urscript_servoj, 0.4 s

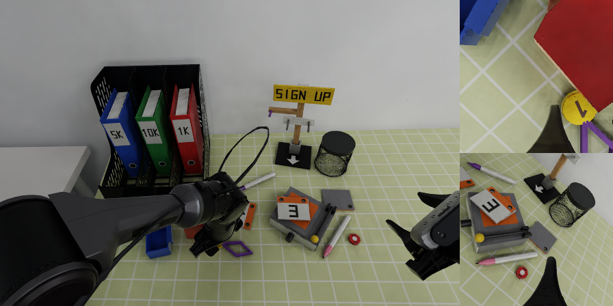R joints 9 37 -24 9 24 -41, 229 -248 206, 81 19 -56, 48 -76 44, 61. L joints -46 112 -67 12 50 -99, 272 79 24, 12 13 -98, 72 -69 0, 47. Camera 23 24 591, 67 4 -74, 0 -100 -5
servoj([0.1596, 0.6511, -0.4136, 0.1539, 0.4255, -0.7241]) # right
rq_move(100) # right
servoj([-0.8055, 1.9609, -1.1737, 0.2027, 0.8795, -1.7313]) # left
rq_move(134) # left

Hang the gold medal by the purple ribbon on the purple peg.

servoj([-0.7995, 1.9861, -1.1564, 0.2063, 0.8467, -1.7420]) # left
rq_move(132) # left
